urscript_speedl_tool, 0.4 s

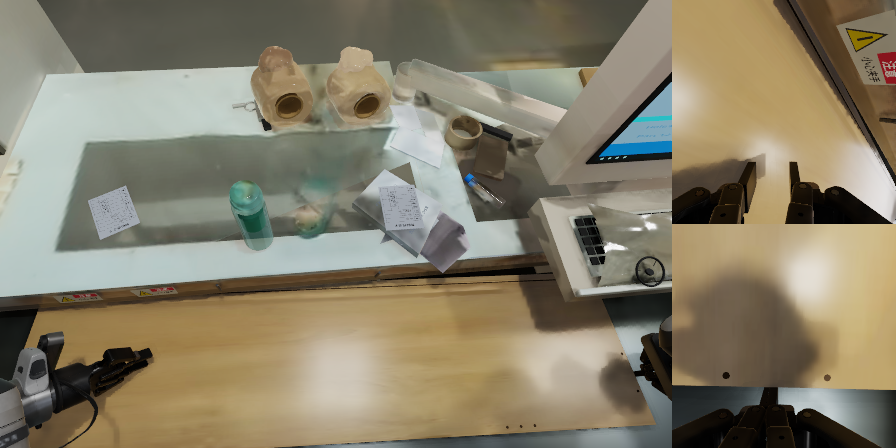R 717 873 126, -5 100 3, -8 -4 100, 0. L -404 851 149, 59 65 48, 51 -76 41, 31. Camera 893, 2 86 51, 100 -3 0

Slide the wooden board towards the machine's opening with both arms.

speedl(in_tool([0.052, -0.020, 0.005, 0.00, 0.00, -0.01]), a=5) # right
rq_move(255) # right
speedl(in_tool([0.026, -0.020, -0.024, 0.00, 0.00, 0.00]), a=5) # left
rq_move(165) # left
